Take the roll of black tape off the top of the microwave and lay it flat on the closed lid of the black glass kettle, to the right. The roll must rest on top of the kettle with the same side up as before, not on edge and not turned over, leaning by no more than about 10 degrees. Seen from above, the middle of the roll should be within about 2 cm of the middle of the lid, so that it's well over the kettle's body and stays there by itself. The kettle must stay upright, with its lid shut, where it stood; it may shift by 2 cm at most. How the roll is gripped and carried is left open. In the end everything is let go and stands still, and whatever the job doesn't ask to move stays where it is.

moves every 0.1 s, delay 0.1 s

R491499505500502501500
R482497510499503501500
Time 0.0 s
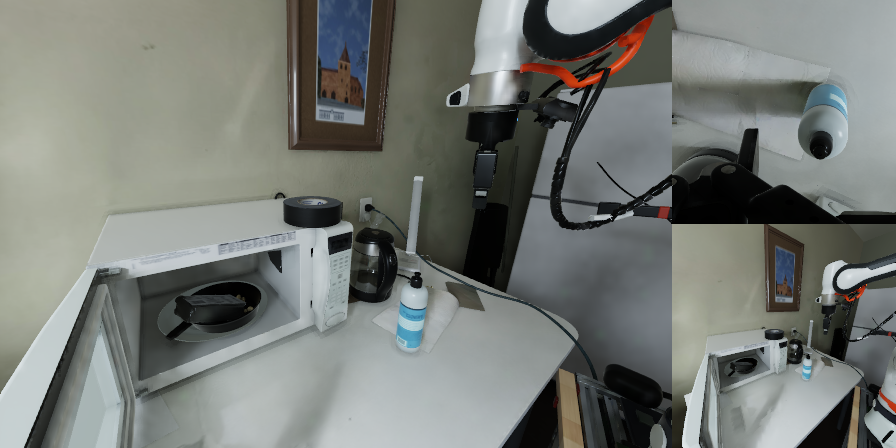C517 R573521377512598513455517412088e652453284

R469495517499505502500
R458494523498506502500
R452493526497507502500
R448494528497507502500
R447494529497507502500
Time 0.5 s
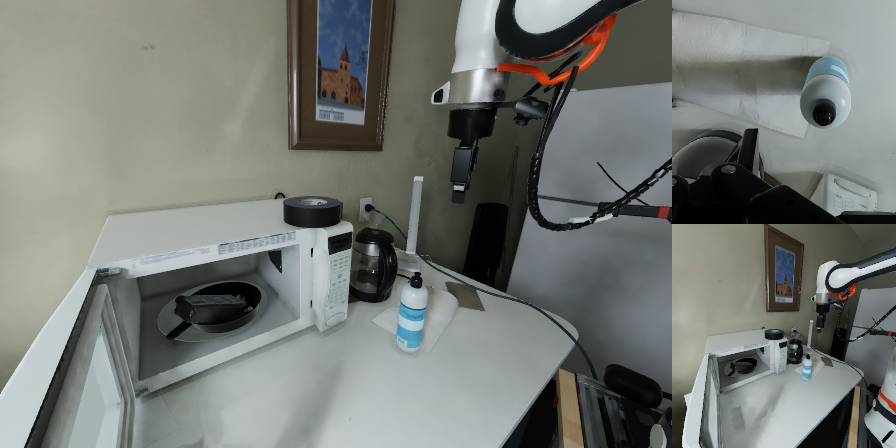C517 R565520381510599512451516414088e647450289

R446494529497508502500
R459495522497506501500
R459495522497506501500
R457495523497507502500
R452493525497508502500
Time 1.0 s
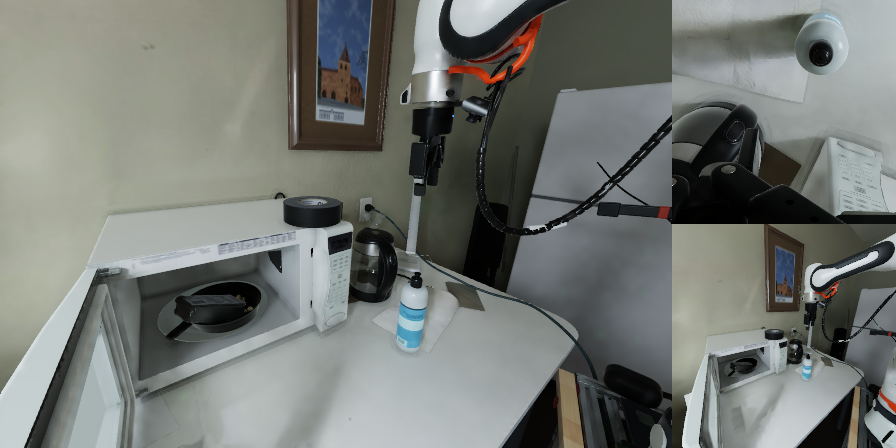C517 R549519390508599509444512418088e632445301

R461494520498506502500
R459496521497506501500
R458497521497507502500
R453496524497508502500
R462496519497507501500
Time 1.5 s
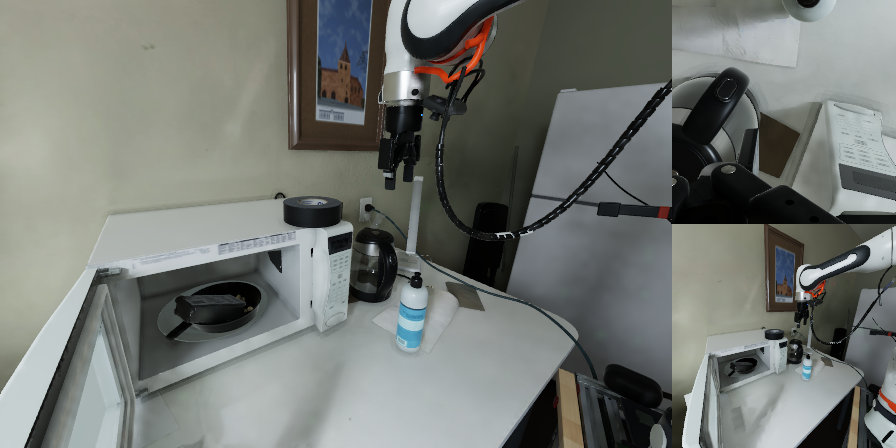C517 R536518397506600507438509422088e621445310

R461498520497507501500
R459498520497507501500
R455497522496507501500
R464497517496506501500
R462499518496506500500
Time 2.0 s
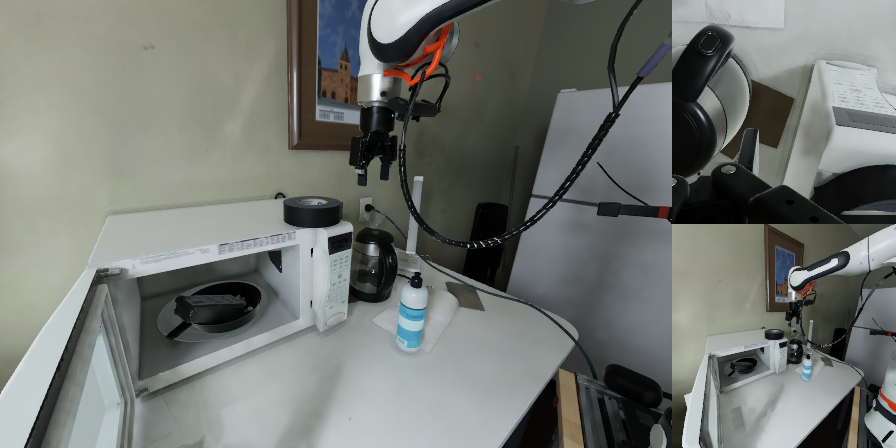C517 R523518404503600506433506426088e610447319

R460500520496506500500
R456499521496507501500
R463499517497506500500
R466500517497505500500
R470500514497505500500
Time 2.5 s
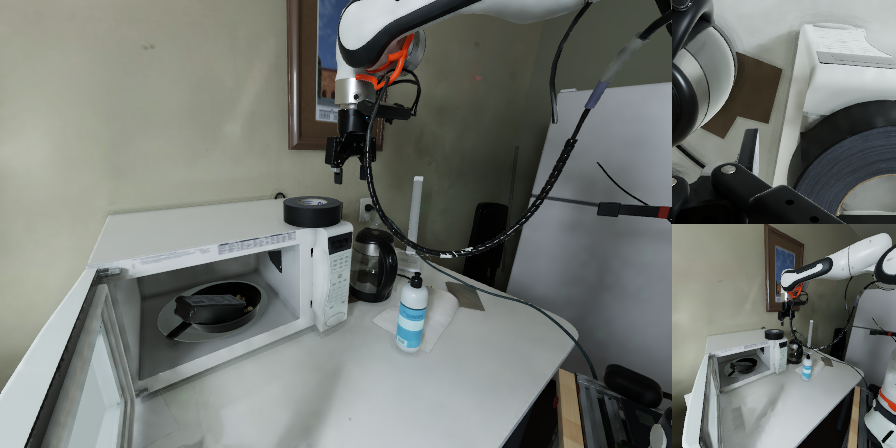C517 R510519411501600503428503430088e600451327

R472499513497505500500
R475499511497504500500
R478499509497504500500
R483498506497503500500
R486498505498503500500
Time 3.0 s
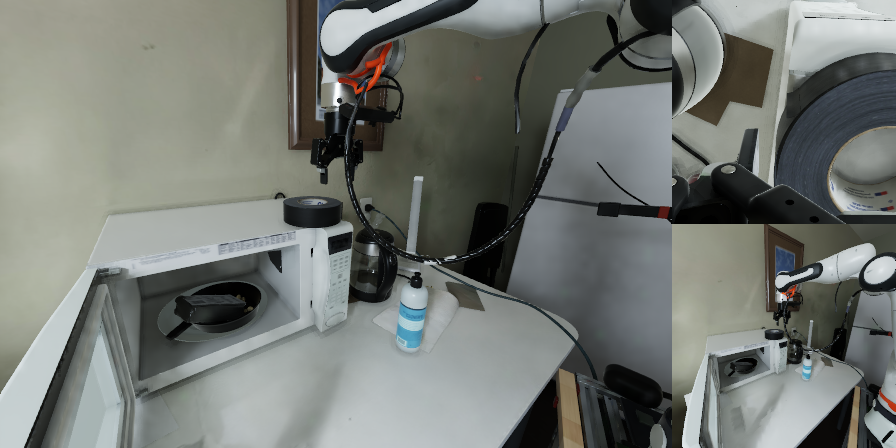C517 R502521415500600502426502433088e593456333

R487498504498502500500
R487498503498502500500
R487498503497503500500
R487499503497503499500
R489498502498502499500
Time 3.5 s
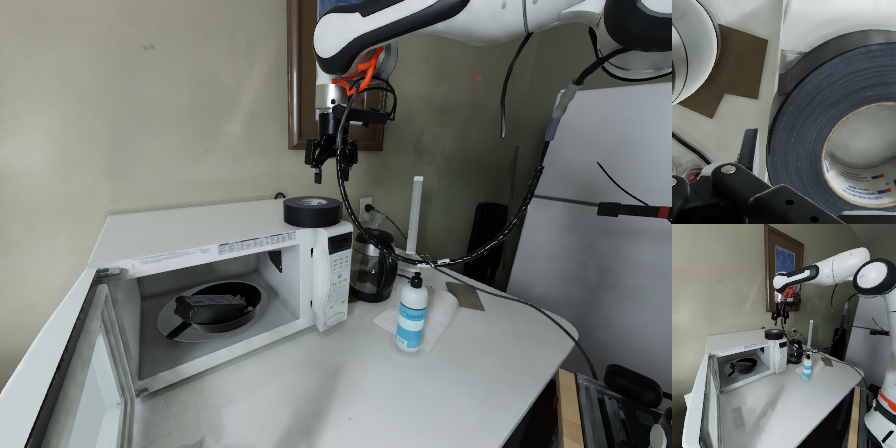C517 R499521417500600502425501434088e590458335

R491498501
R494498500
R496497499
R497497498
R497497499
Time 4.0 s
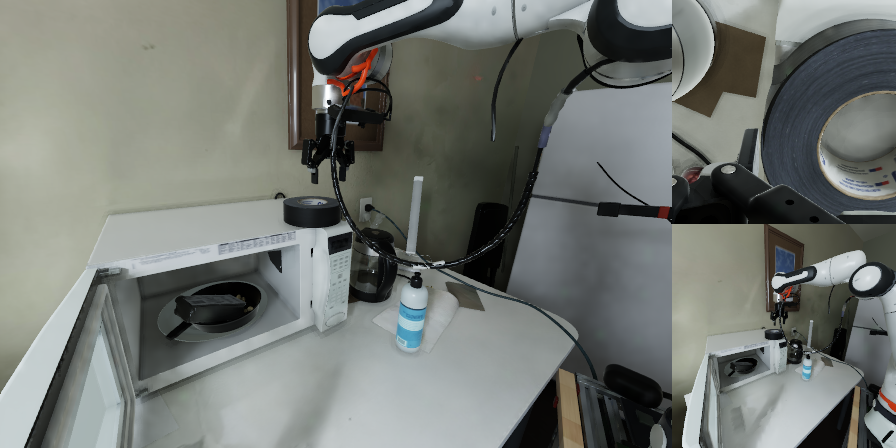C517 R497521418500600501424501435088e587460337

R497499499
hold
hold
hold
hold
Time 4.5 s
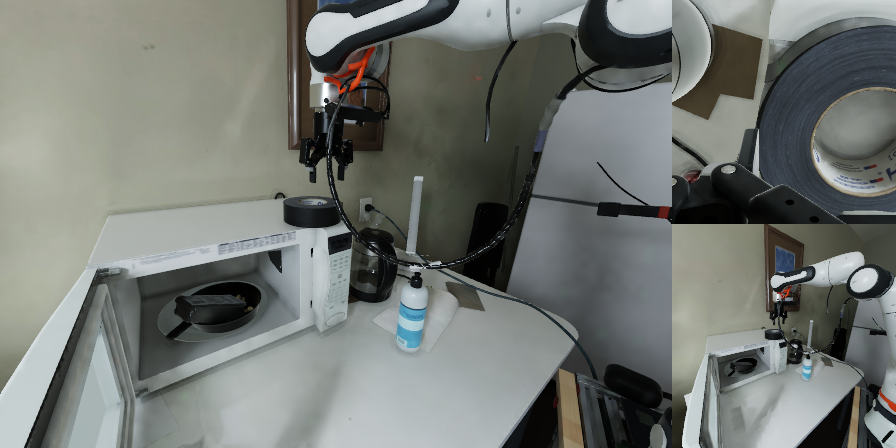C517 R496521417501600500424501435088e586461338

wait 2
R502502508500500500492
R503504516500500500493
R504513523500500500494
R504521528
R503530524
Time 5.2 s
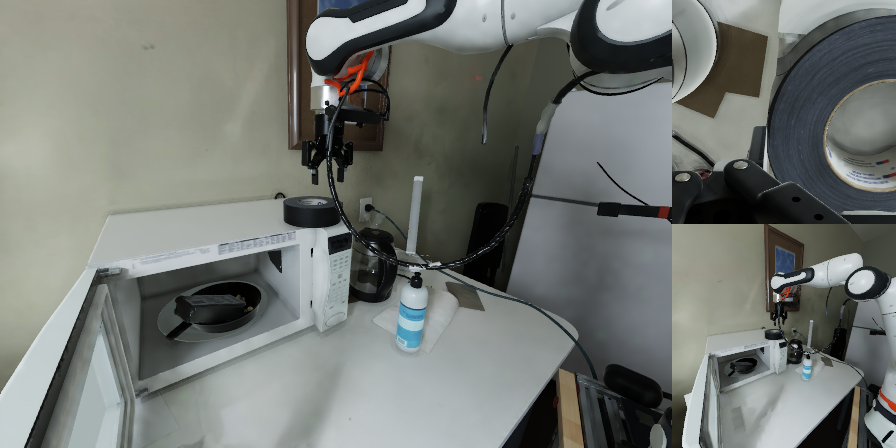C517 R497522420501600500423501436080e585462339

R501536520
R499538514
R498540509501498502500
R500536505501498502500
R502531503501498502500
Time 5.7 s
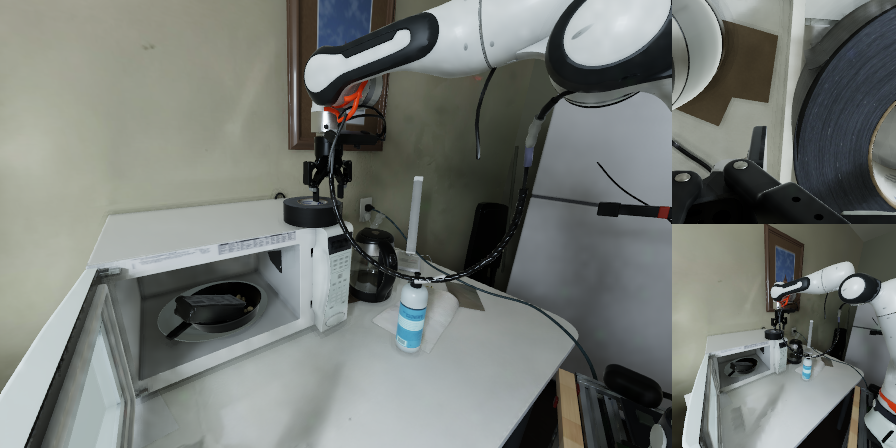C517 R497533425502600499422501437080e583466342

R503519503501498503460
R503510503501498503460
R503504503501498503460
R503502502501498502460
R503501502501498502460
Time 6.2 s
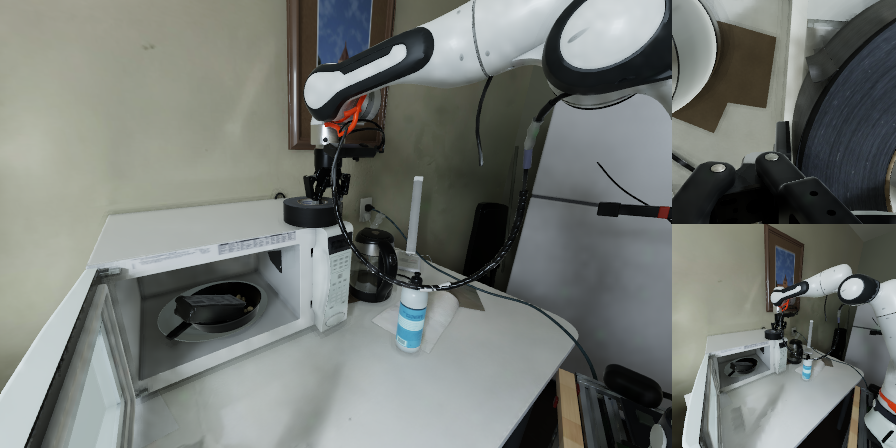C517 R497541426502600499422501437055e583466343

R503502502501497502460
R502501500501498502460
R502502500501498501460
R503502499501499501460
R503502499
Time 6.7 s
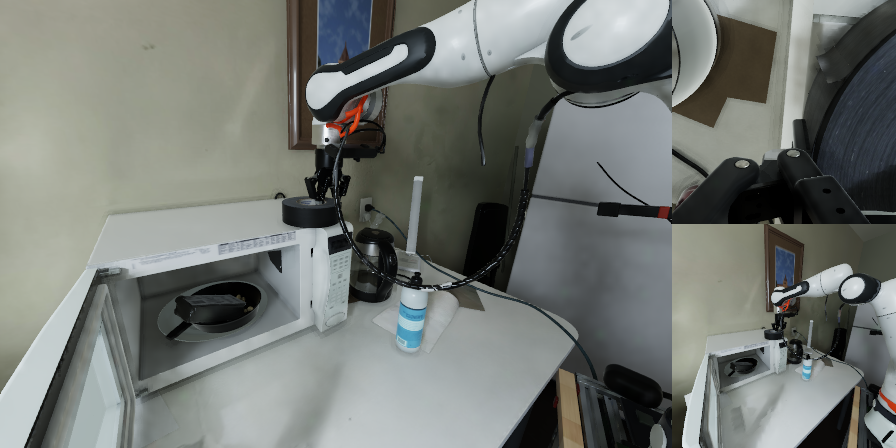C517 R497541426501600500423500436044e583466343

R503502499
R503502499
R503502499
R503497499
R503493499
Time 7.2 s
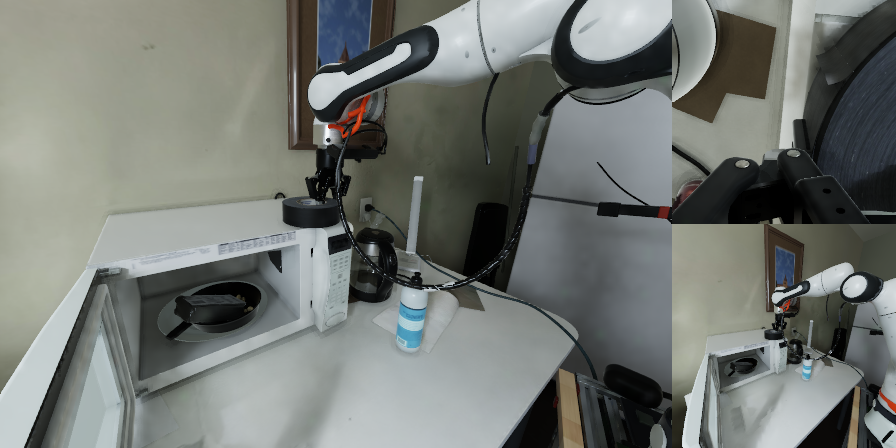C517 R497541426499600501424500436044e584465342

R505484501
R508476503
R514471508
R518466512
R513468510
R506471508
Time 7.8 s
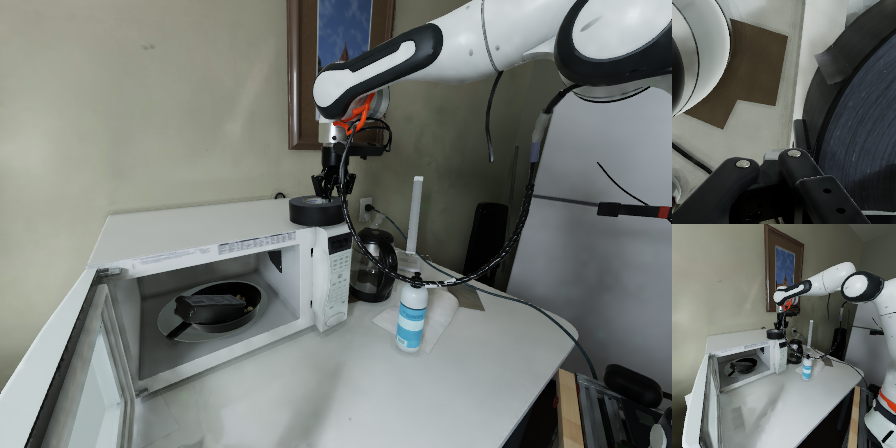C517 R502539428501600499424500435043e586464342

R499474504
R495476501
R494477500
R494477501
R494478501
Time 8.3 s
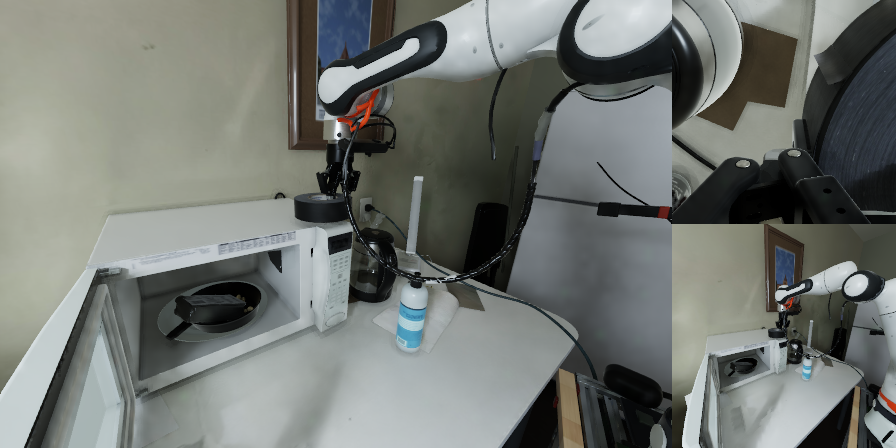C517 R504538429501600499424500435043e587463343

R494483501
R495489501
R498496501
hold
R501503502
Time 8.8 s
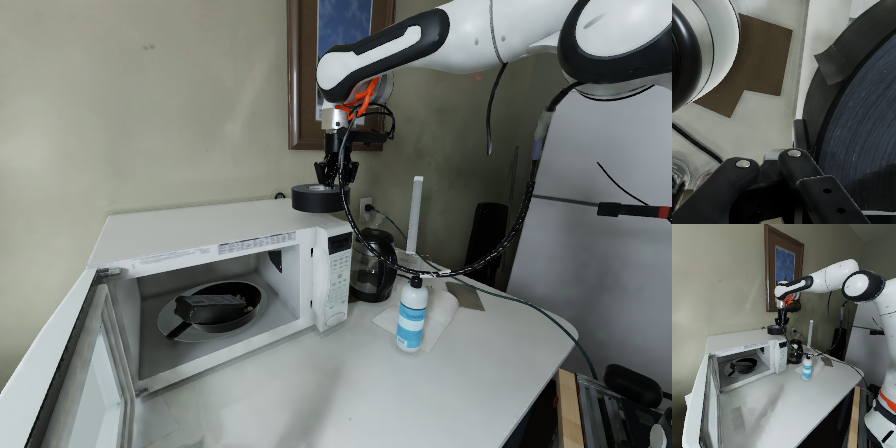C517 R502531429500600500424500435043e587463342

R501504502
R501504502
R500503502
R500503501
R499502501
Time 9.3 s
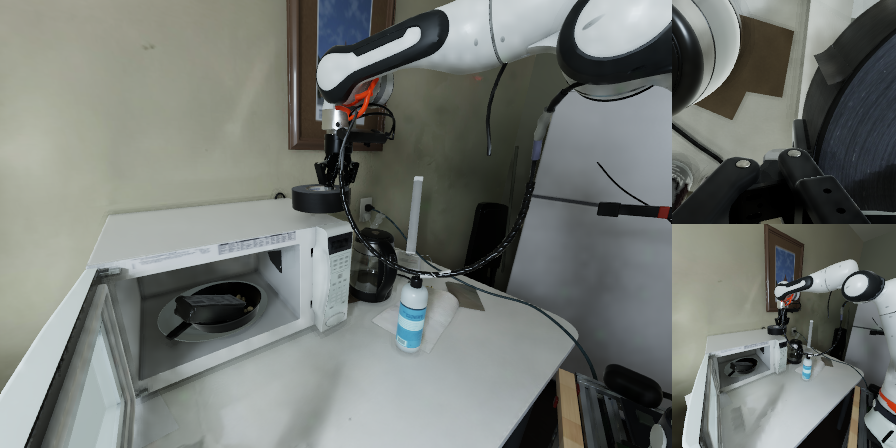C517 R503532429500600500423500436043e586464342

hold
hold
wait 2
R508499508
R517499514
R527499523
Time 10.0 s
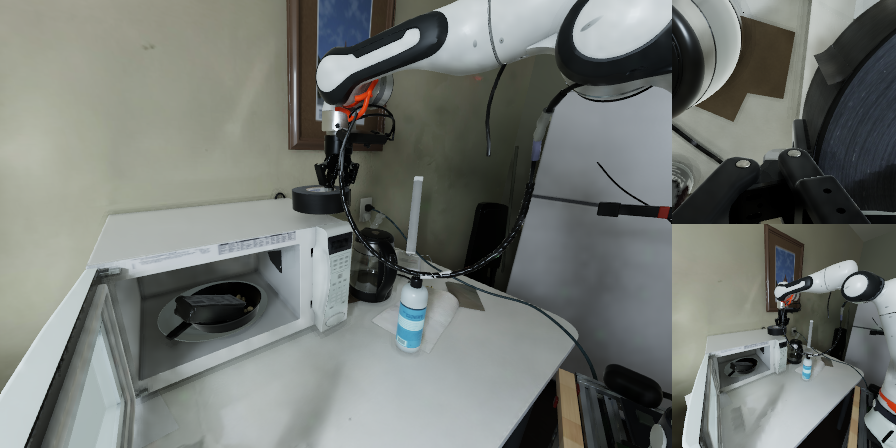C517 R503532430501600500423500436043e586464343

R535499528
R540499531
R541499531499497501490
R541499529499497502490
R539499528499497502490
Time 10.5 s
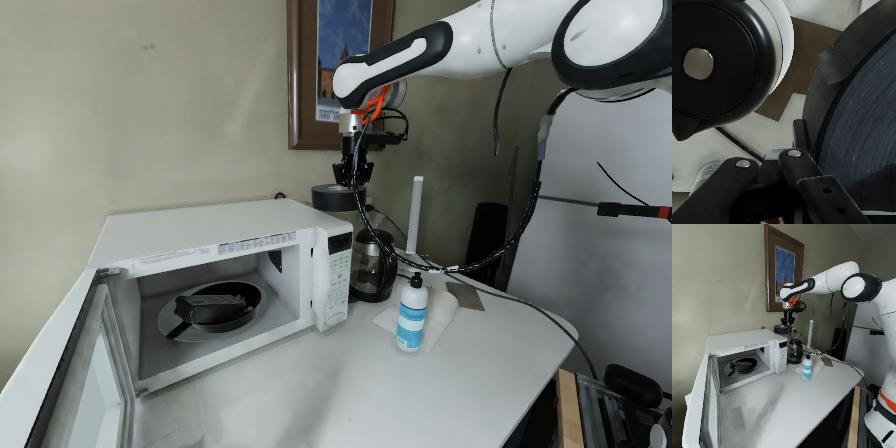C517 R514532440502600501422502437043e589464345

R528499520499497502490
R527500519499498503490
R528501520499498503490
R531502524498497503490
R526502521498497503490
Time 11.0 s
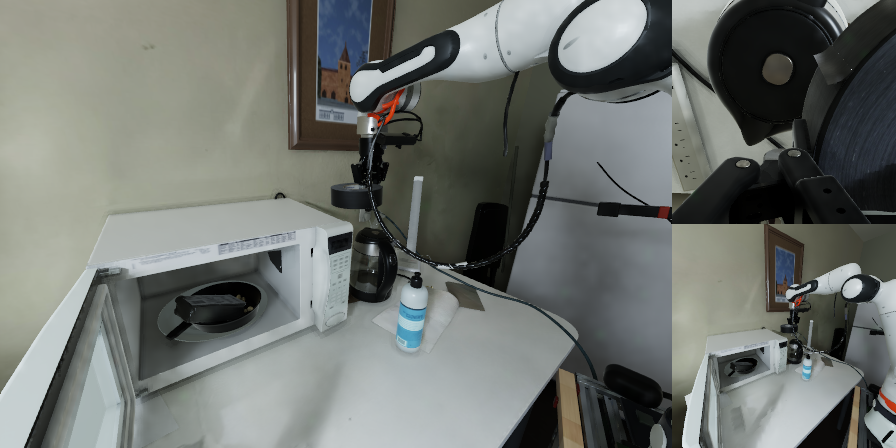C517 R528533450503600501422503437043e592464348

R525510522499498503490
R524517523499498503490
R525523526499498503490
R520521521499497504490
R517528518499497504490
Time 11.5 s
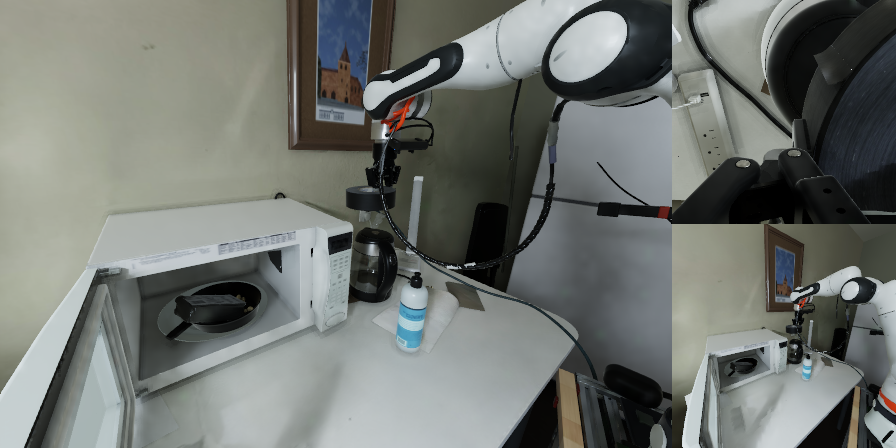C517 R540537459503600500422503437043e595465351

R514534515499498504490
R512538513499498503490
R509533509499498503490
R506531505500498503490
R503527502500498503490
